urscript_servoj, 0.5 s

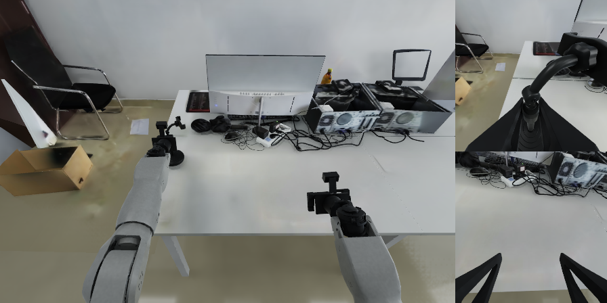R joints 6 -9 -1 111 0 -51 1, 584 -285 173, 81 -8 -58, 0 -99 15, 89. L joints 35 11 -3 -47 10 12 2, 901 343 170, 95 6 -32, 6 -100 -1, 24. Torso joints -240. Base. Camera 159 60 802, 72 0 -70, 1 -100 1
servoj([0.1089, -0.1512, -0.0220, 1.9400, 0.0059, -0.8891, 0.0115]) # right
rq_move(2) # right
servoj([0.6191, 0.1903, -0.0588, -0.8238, 0.1725, 0.2020, 0.0297]) # left
rq_move(188) # left
set_torso([-0.240])
set_base([0.000, 0.000, 0.0000])

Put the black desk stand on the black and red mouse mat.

rq_move(255) # left
set_base([0.025, 0.003, 0.0000])
